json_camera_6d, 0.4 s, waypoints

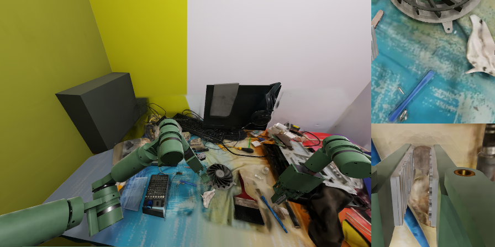R 414 348 549, -12 83 54, 97 22 -12, 11. L 84 238 577, 39 66 65, 39 51 -76, 84. Base. Camera 620, 0 -83 -56
{"right": {"position": [0.414, 0.348, 0.549], "rotation": [0.222, -0.510, 0.831, 0.968, 0.219, -0.125], "gripper": 0.011}, "left": {"position": [0.084, 0.238, 0.577], "rotation": [0.831, -0.553, 0.057, 0.394, 0.514, -0.762], "gripper": 0.084}, "base": [0.000, 0.000, 0.000]}

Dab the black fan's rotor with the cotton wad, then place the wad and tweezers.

{"right": {"position": [0.415, 0.352, 0.549], "rotation": [0.223, -0.509, 0.832, 0.968, 0.216, -0.127], "gripper": 0.014}, "left": {"position": [0.084, 0.237, 0.577], "rotation": [0.832, -0.552, 0.058, 0.394, 0.514, -0.762], "gripper": 0.085}, "base": [0.000, 0.000, 0.000]}
